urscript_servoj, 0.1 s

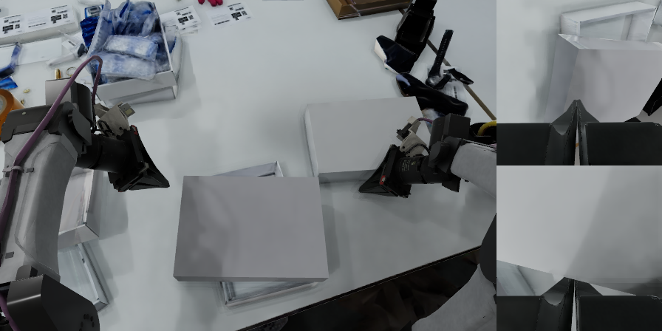R joints -33 110 65 -32 -36 7, 343 -330 25, 47 39 -79, -43 -68 -59, 0. L joints -3 124 116 -71 33 -11, 418 107 151, 13 -56 -82, 3 -82 56, 0. Camera 112 20 703, 46 -13 -88, -27 -96 0
servoj([-0.5771, 1.9260, 1.1400, -0.5527, -0.6213, 0.1238]) # right
rq_move(255) # right
servoj([-0.0556, 2.1563, 2.0182, -1.2321, 0.5831, -0.1859]) # left
rq_move(255) # left

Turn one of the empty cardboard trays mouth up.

servoj([-0.5251, 1.9643, 1.1969, -0.5393, -0.6128, 0.1563]) # right
